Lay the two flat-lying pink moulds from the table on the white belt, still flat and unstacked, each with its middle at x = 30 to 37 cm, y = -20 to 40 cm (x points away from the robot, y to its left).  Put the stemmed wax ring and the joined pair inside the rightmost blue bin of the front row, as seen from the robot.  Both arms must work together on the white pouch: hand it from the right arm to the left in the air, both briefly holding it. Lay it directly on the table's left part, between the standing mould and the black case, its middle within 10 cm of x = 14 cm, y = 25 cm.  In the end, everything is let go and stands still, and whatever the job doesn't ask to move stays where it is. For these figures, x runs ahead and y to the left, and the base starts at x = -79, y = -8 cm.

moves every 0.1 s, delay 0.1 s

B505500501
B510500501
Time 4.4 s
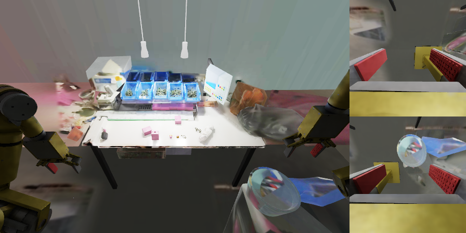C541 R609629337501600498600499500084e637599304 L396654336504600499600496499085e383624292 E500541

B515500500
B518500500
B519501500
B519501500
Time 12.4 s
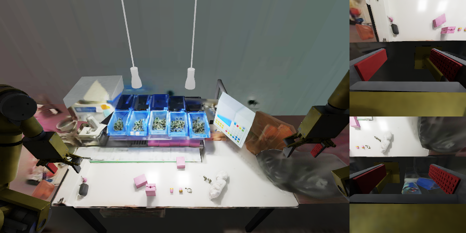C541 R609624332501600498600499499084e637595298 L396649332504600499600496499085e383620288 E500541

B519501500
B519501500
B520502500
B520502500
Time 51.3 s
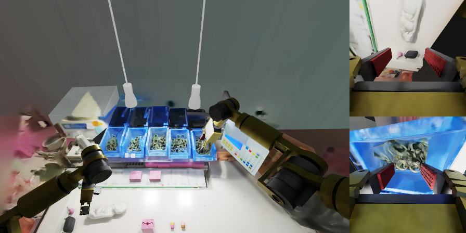C541 R535686400480595523497523403056e584599310 L398697324464593491526501403069e378632280 E500541

hold
hold
hold
hold
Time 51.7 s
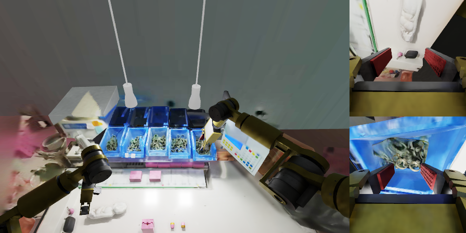C541 R535686400480595524497524403056e585598311 L398697324464593491526501403069e378632280 E500541

hold
hold
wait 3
R500490499
R500480498
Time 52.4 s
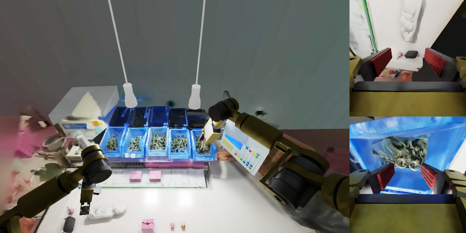C541 R535685400480595524497524403056e585599311 L398697324464593491526501403069e378632280 E500541

R500471489
R500465479
R500480463e529528488
R499493450e532536481
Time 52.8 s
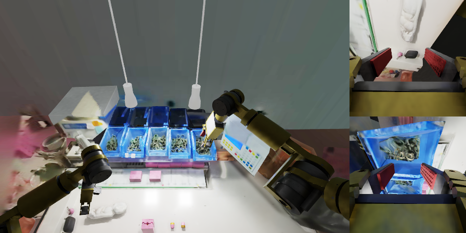C541 R534672393479595524497524403056e590604308 L398697324464593491526501403069e378632280 E500541

R502502450
R501504454
R500503466
R499503477
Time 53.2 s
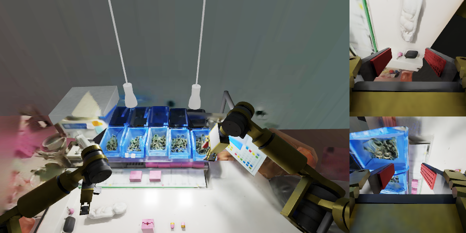C541 R535671373479595524497524403056e599616301 L398697324464593491526501403069e378632280 E500541

R500503488
R500502497
hold
hold
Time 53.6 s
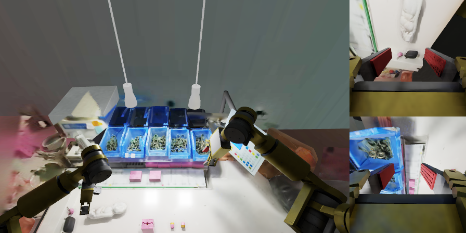C541 R534672369479595524497524403056e600619298 L398697324464593491526501403069e378632280 E500541

hold
hold
hold
hold
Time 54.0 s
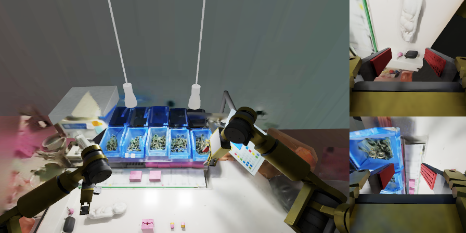C541 R534672369479595524497524403056e600619298 L398697324464593491526501403069e378632280 E500541

hold
hold
hold
hold
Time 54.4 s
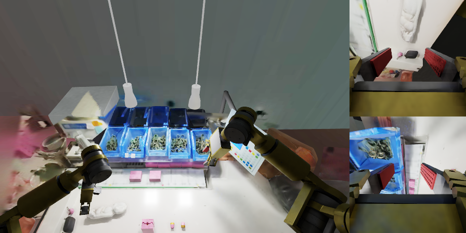C541 R534672369479595524497524403056e600619298 L398697324464593491526501403069e378632280 E500541

hold
hold
hold
hold
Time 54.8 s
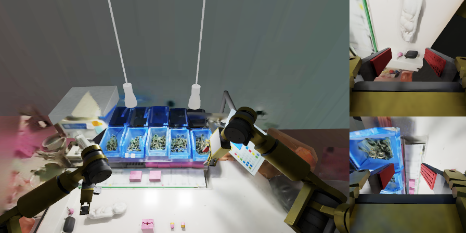C541 R534672369479595524497524403056e600619298 L398697324464593491526501403069e378632280 E500541

done
